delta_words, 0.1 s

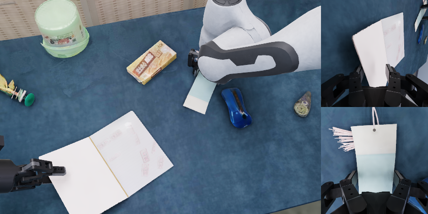R 147 847 544, 0 100 0, 91 0 -41, 66. L -265 787 215, 70 68 20, 64 -73 22, 42. Camera 859, 0 89 46, 100 0 0

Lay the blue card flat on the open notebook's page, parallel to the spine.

R right 1 down 4 near 2 tipaway 0 close 40 L left 8 down 14 near 3 tipaway 1 cw 1 tipright 1 open 1
